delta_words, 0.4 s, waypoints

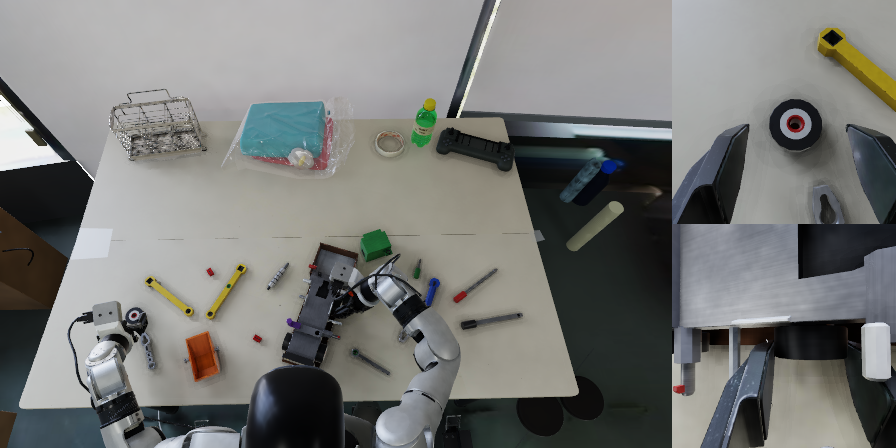R 15 963 303, -61 79 -13, 30 37 88, 39. L -461 950 274, -18 68 72, 97 2 22, 61. Camera 995, 1 88 48, 100 -1 0

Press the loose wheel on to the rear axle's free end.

R close 39 L left 2 down 6 near 17 tipnear 3 tipright 2 close 1
